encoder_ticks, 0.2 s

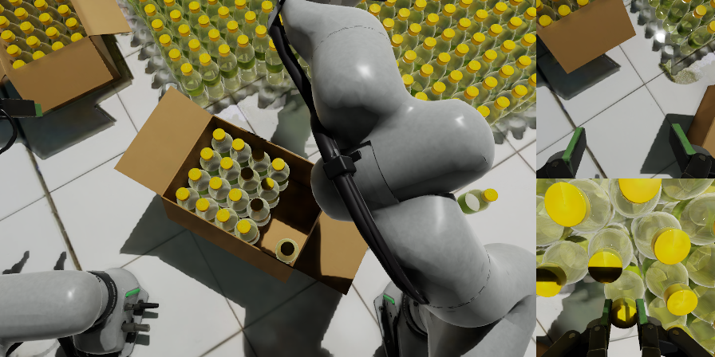R joints -121 -48 125 -84 41 110 -17, 666 -155 163, -1 0 -100, 30 -96 -1, 30. L joints 6 -62 7 -161 1 125 10, 343 445 370, 44 -2 -90, 3 -100 4, 90. Camera 57 -47 925, 28 3 -96, 2 -100 -3
668,1498,3466,1096,2519,3300,1849,30,2113,1346,2130,215,2056,3473,2161,90

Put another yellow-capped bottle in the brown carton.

673,1534,3441,1132,2481,3239,1871,0,2113,1346,2130,215,2056,3473,2161,90
